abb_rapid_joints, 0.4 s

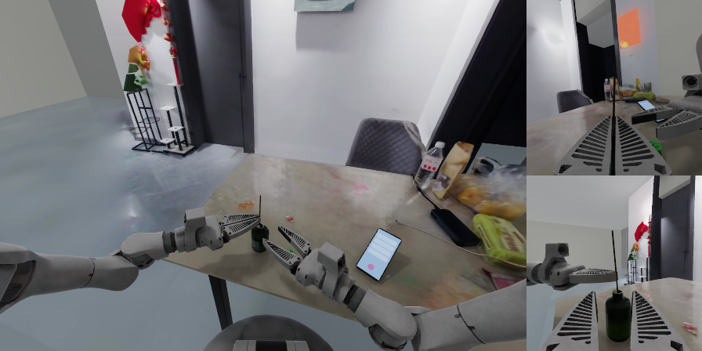R joints -19 -55 -126 -95 38 58 -32, 315 -8 118, 69 72 1, 72 -69 -3, 61. L joints 24 53 103 -68 -74 -58 -42, 364 49 141, 35 -94 2, -93 -35 -9, 2. Base. Camera -117 25 629, 83 0 -56, 1 -100 0
T_ROB_R: MoveAbsJ [-19.3,-54.6,-125.9,-95.1,37.9,57.9,-32.2], vmax, fine, tool0;
T_ROB_R: g_MoveTo 60.7;
T_ROB_L: MoveAbsJ [23.8,53.3,102.7,-67.6,-73.6,-57.7,-42.2], vmax, fine, tool0;
T_ROB_L: g_MoveTo 2.4;
Set_base [0.0,0.0,0.0];

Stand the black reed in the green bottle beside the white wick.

T_ROB_R: g_MoveTo 62.4;
T_ROB_L: MoveAbsJ [24.9,51.6,102.3,-64.8,-74.7,-58.5,-43.7], vmax, fine, tool0;
T_ROB_L: g_MoveTo 0.6;
